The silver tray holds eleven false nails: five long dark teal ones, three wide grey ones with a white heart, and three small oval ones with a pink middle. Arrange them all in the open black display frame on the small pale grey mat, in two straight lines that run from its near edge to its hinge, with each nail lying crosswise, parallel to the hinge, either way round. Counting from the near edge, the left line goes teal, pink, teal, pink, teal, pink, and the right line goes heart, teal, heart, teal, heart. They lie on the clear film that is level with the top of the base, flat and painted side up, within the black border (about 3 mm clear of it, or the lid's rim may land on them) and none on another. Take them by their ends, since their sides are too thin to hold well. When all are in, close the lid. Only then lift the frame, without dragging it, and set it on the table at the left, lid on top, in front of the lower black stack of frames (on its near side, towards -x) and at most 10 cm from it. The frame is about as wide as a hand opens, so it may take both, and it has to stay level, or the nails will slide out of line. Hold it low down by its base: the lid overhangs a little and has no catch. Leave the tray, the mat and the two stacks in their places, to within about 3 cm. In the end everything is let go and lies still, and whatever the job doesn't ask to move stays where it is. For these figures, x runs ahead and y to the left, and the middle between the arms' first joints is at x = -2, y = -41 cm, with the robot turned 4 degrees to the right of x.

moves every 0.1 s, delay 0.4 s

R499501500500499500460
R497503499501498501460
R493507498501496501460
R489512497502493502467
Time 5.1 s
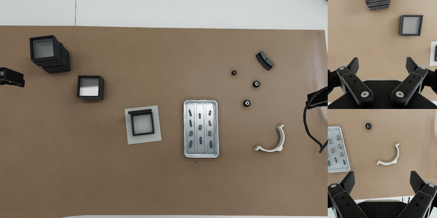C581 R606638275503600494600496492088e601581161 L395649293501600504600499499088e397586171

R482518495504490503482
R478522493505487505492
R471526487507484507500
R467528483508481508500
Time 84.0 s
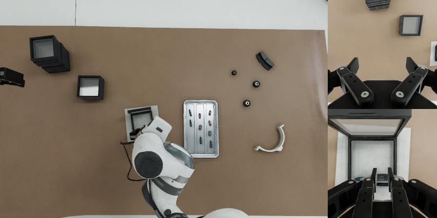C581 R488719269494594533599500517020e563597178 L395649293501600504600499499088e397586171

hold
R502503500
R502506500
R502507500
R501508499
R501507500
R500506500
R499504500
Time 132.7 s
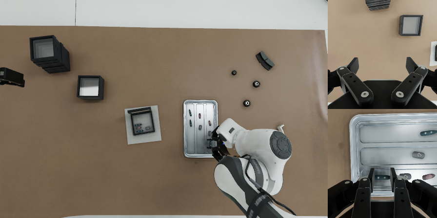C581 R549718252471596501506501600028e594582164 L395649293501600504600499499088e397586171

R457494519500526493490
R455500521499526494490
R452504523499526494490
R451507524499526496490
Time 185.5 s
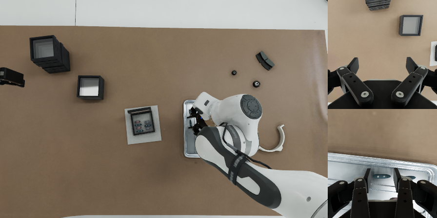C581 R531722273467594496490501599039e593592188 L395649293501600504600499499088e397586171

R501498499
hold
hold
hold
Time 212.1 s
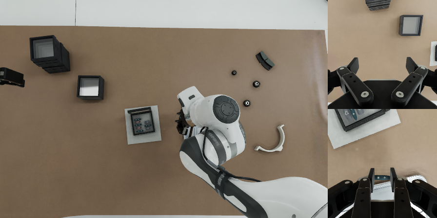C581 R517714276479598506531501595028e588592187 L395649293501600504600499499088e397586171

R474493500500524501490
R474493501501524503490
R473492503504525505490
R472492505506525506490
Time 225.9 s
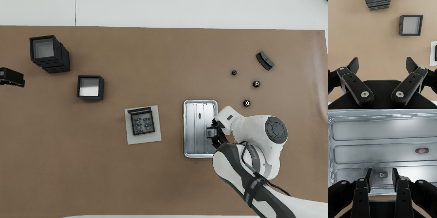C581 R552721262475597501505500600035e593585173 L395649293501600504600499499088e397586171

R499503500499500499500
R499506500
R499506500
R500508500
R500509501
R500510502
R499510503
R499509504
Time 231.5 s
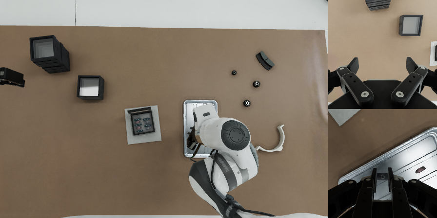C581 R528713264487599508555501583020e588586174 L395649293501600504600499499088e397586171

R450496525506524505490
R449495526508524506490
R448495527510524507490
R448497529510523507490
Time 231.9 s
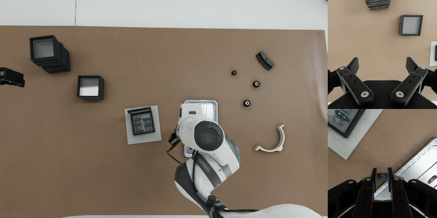C581 R516713266489599511575500566020e584589179 L395649293501600504600499499088e397586171

R449499529510521507490
R459498525508515506490
R462500525507512505490
R466500525506511505490
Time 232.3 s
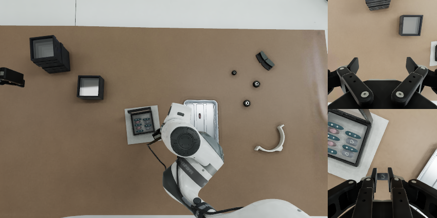C581 R504713270492598520590498544020e578592182 L395649293501600504600499499088e397586171

R469499523505509504490
R471501521504508504490
R474502518504506503490
R477501517504505502490
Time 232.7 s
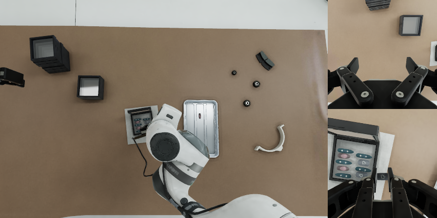C581 R496715274494596527596498528020e573595185 L395649293501600504600499499088e397586171

R480500515503504502490
R482500514503502502490
R483501513503501503490
R484503512503501503490
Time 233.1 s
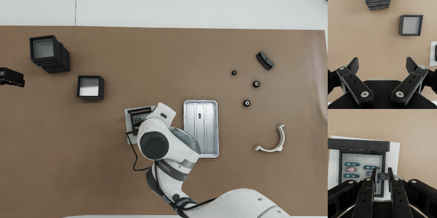C581 R491717276495596529598499520020e569598187 L395649293501600504600499499088e397586171

R485503512503501503490
R485500511503500503490
R485497511503499503490
R485495511503499503490
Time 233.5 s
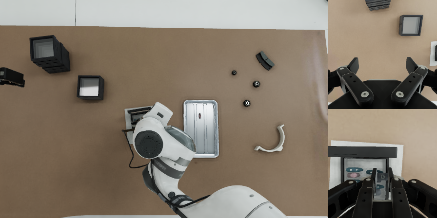C581 R490718277496596529599499517020e567600188 L395649293501600504600499499088e397586171

R486494510503499503490
R486494510503499503490
R488496508502499503490
R491498506
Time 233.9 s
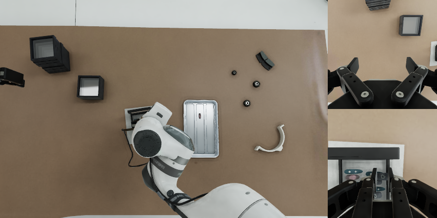C581 R489720278497596529599498516020e566601189 L395649293501600504600499499088e397586171

R495501503
R497501501
hold
hold
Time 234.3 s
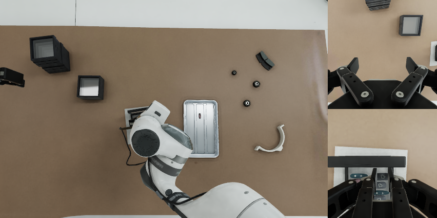C581 R487718280495595531599500516020e566602189 L395649293501600504600499499088e397586171

hold
hold
hold
hold
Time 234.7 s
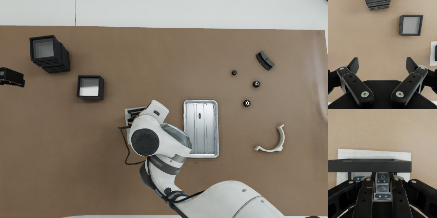C581 R486719280494595531599501517020e565602190 L395649293501600504600499499088e397586171

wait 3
R501500500
R501501500
R501502501
R501503501
R500503501
R500504501
R500505501
R500507501
R500508500
R499508500
R499508501
R499507501
R499506501
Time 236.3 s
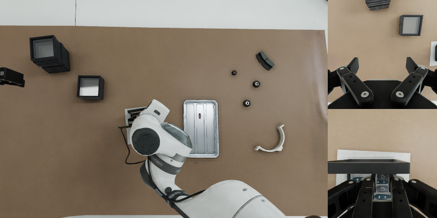C581 R486719281494595531599501516020e566602190 L395649293501600504600499499088e397586171

R499505501
R499505501
R499504501
R500503501
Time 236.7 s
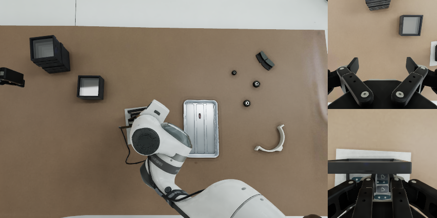C581 R486720281494595531599501517020e565603190 L395649293501600504600499499088e397586171

hold
hold
hold
hold
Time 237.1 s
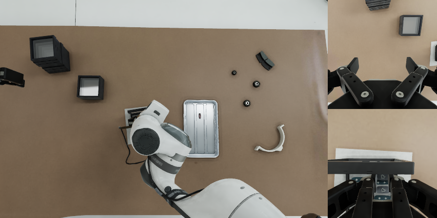C581 R486721281494595531599501517020e565603191 L395649293501600504600499499088e397586171

hold
R500499502
R500499502
R500499502
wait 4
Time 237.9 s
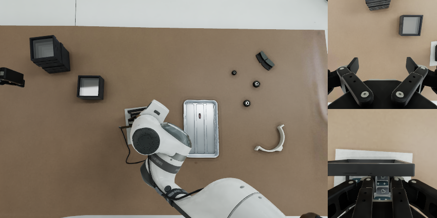C581 R486721281494595531599501517020e565603191 L395649293501600504600499499088e397586171

hold
R501501500500500499514
R501501500500500499507
R500500500500500499507
R500498500
R500496499
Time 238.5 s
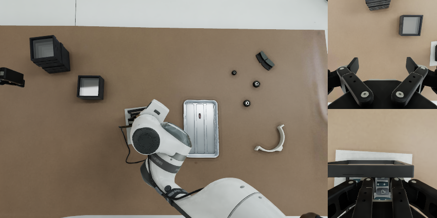C581 R486721281494595531599501517020e565603191 L395649293501600504600499499088e397586171

R500494499
R501492498
R501490497
R502487495
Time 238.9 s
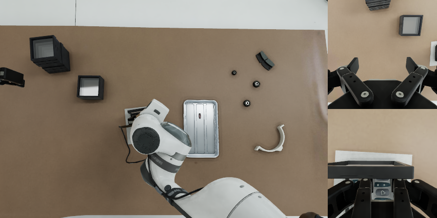C581 R486721282494595531599501517027e565604191 L395649293501600504600499499088e397586171

R502485492
R503482488
R504479484
R506479483
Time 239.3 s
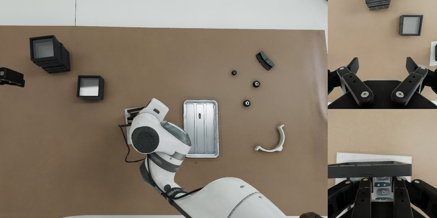C581 R485720283494595532599501517027e565603191 L395649293501600504600499499088e397586171

R508482483499498500500
R514486482498495500500
R519489480498492499500
R526491478497487499506
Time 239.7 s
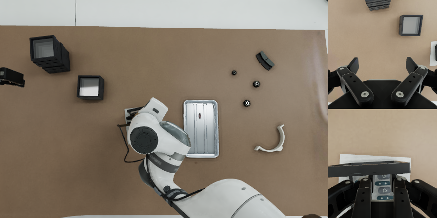C581 R485717283494594533599500517027e565603190 L395649293501600504600499499088e397586171

R530491477496484500506
R535491477494480500506
R538491477493477500500
R540492478492474499500
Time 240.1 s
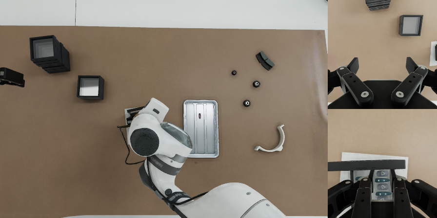C581 R487715281494594532598499522027e568600189 L395649293501600504600499499088e397586171

R541493480491473499500
R540494481492473498500
R541494482492473497500
R539494483493473497500
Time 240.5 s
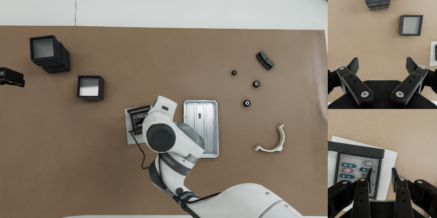C581 R496714280491596525591498542033e574597188 L395649293501600504600499499088e397586171

R538494484494472498500
R538494486496472500500
R538494487498472501500
R539494487499472503500
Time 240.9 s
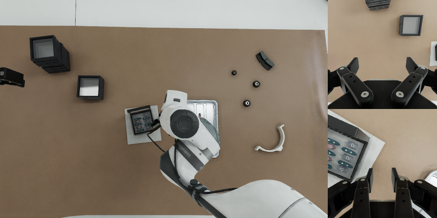C581 R507714280489598516576498565033e580595189 L395649293501600504600499499088e397586171

R539493487500472504500
R538493488501473506500
R538493489502473507500
R537495489502474508500
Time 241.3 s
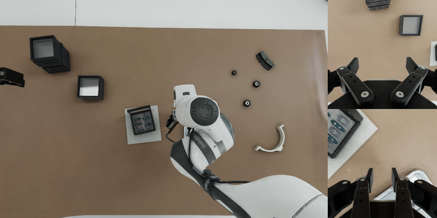C581 R518714282486598510555499583033e585594189 L395649293501600504600499499088e397586171

R536497489503474508500
R532501488502477506500
R528504486501479505500
R517502484500486503500
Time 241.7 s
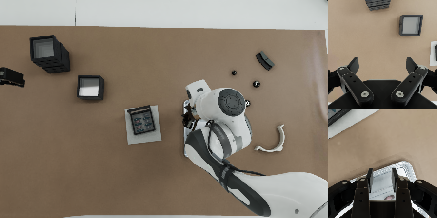C581 R529714283478597506530501595033e590592188 L395649293501600504600499499088e397586171

R511504484500489503500
R507506484499491503500
R506508484499491503500
R505509486499493502500
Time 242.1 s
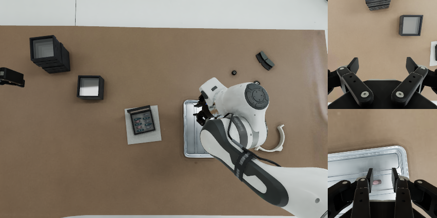C581 R538715284473596503510500600033e594592189 L395649293501600504600499499088e397586171

R503510487499495503500
R500511488499496503500
R500511489499497503500
R500511490499497503500
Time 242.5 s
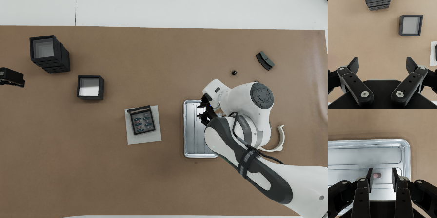C581 R541717283473596501503499600033e595592189 L395649293501600504600499499088e397586171

R499508491500497503500
R499506492500498503500
R498503493
R498502493
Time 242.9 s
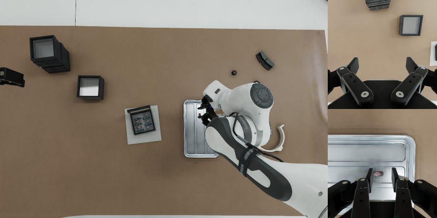C581 R542720282473596499500501600033e595593190 L395649293501600504600499499088e397586171

R498501493
R498501493
R499501494
R500501494
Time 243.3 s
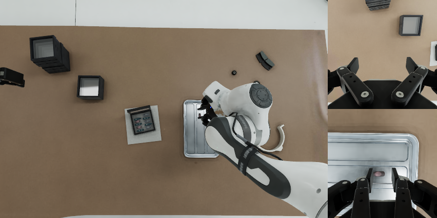C581 R542721282473596499500501600033e595593191 L395649293501600504600499499088e397586171

R501499496
R501498497
R501497498
R501497499
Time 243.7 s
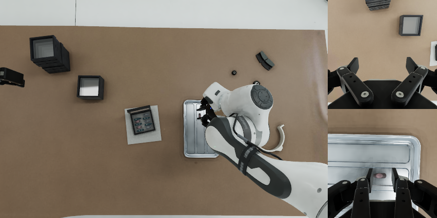C581 R541722281471596499499501600033e596593191 L395649293501600504600499499088e397586171

R501497499
R501497499
R501497499
R501498499
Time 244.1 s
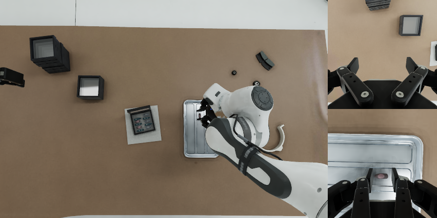C581 R541722281470595499498501600033e596593191 L395649293501600504600499499088e397586171

R501498498
hold
hold
hold
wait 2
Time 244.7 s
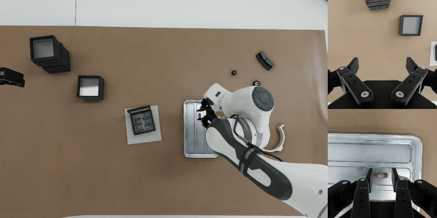C581 R541721281470596499498500600033e596593190 L395649293501600504600499499088e397586171

R500502500500500497500
R499504500500500495500
R499505500500500493500
R500507501500500491500
R501506502500501491500
R502506503500501493500
R503506505500501494500
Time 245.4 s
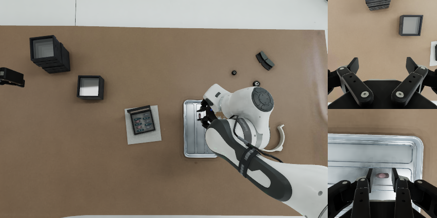C581 R541721280472596499498500600033e595592190 L395649293501600504600499499088e397586171

R504506505500501496500
R503507506500501496500
R503508506500500496500
R502508505500500497500
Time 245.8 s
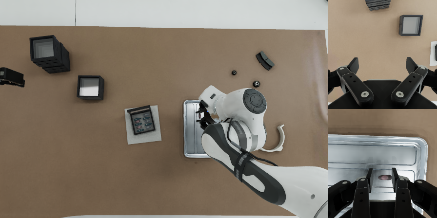C581 R540722279476597499498500600033e594593190 L395649293501600504600499499088e397586171

R501508505500501497500
R501508505500501497500
R501508505500501497500
R501508505500501497500
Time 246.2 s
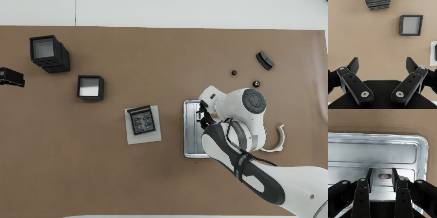C581 R541722279477597499498500600033e594593190 L395649293501600504600499499088e397586171

R501508505500501497500
R500508505
R499507505
R498504506
R498502507
R498500506
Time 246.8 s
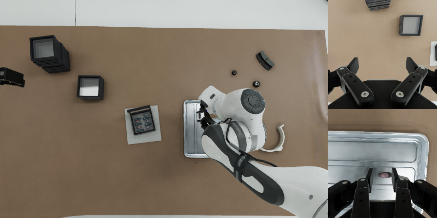C581 R542723279479598499499500600033e594593190 L395649293501600504600499499088e397586171

R498500505
R498500503
R499500502
hold
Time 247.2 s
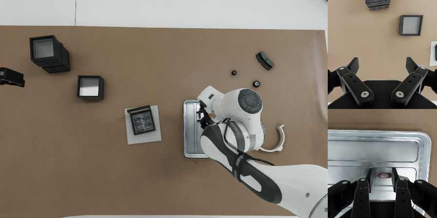C581 R542724280480598499499501600033e593593191 L395649293501600504600499499088e397586171

hold
hold
hold
R499500500
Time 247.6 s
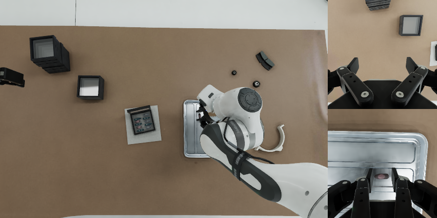C581 R541724280480598499499500600033e593594192 L395649293501600504600499499088e397586171

hold
R499501500
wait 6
R499501500499500500468
R499501500499500500468
R499501500499500500468
R501501500500500500479
R501501500500499500479
R501501500500499500479
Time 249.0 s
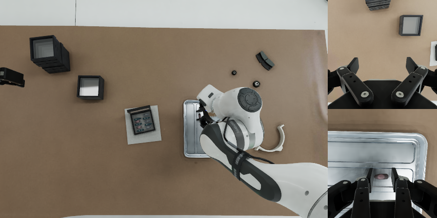C581 R541724281480598499499500600021e593594192 L395649293501600504600499499088e397586171

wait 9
R501499499
R500497499
R499488499500500500490
R497479499500501500490
R493473499499504501490
R489468497499507501490
R483467494499511501490
R479467491499514501490
R474469488499517500490
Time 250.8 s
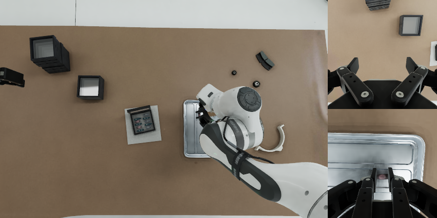C581 R540723282479598500499500600021e593594192 L395649293501600504600499499088e397586171

R471471486499520499490
R468475486499522497490
R468478487500523495490
R468481488500525495490
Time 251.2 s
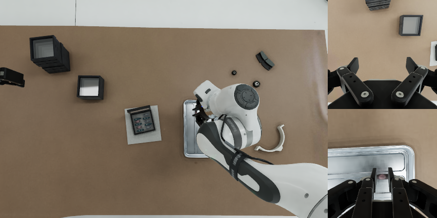C581 R534719283478598502510501599021e592594191 L395649293501600504600499499088e397586171

R468483489499525495490
R469485490499525497490
R469486492499525498490
R469488494501525500490
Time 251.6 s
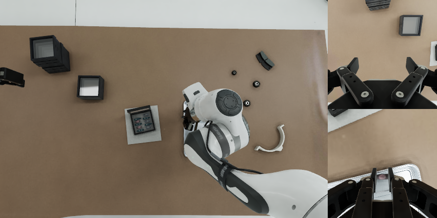C581 R523717280482598505532501595021e588593189 L395649293501600504600499499088e397586171

R468490495502526502490
R466490496504526504490
R465490497506526506490
R465489499508525508490
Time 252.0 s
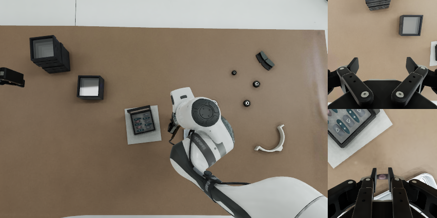C581 R512715277486599508554501584021e583594188 L395649293501600504600499499088e397586171

R465489500510525509490
R466489501512525509490
R466489500513526509490
R467490500512525508490
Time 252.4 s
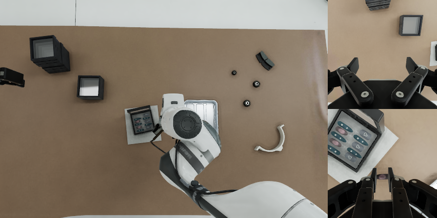C581 R500715275484597516573500568021e578595188 L395649293501600504600499499088e397586171

R468490502511523507490
R478488504508516506490
R480488509506514505490
R482489512506514505490
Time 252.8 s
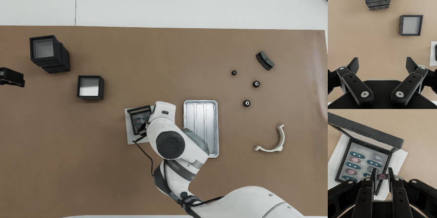C581 R489716276483593532587499548021e572597187 L395649293501600504600499499088e397586171

R486489513505512504490
R486492511504511503490
R488493509503509503490
R491492509503509502490
